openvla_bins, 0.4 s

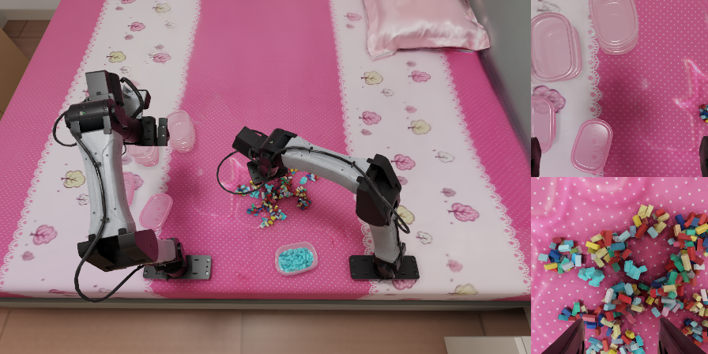R -2 -6 937, -8 22 97, 94 -31 15, 45. L -305 -107 788, 3 -1 100, 100 0 -3, 98. Camera 966, -1 -46 -89

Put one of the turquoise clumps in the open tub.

109 147 170 115 128 117 120 128 128 128 128 128 128 255
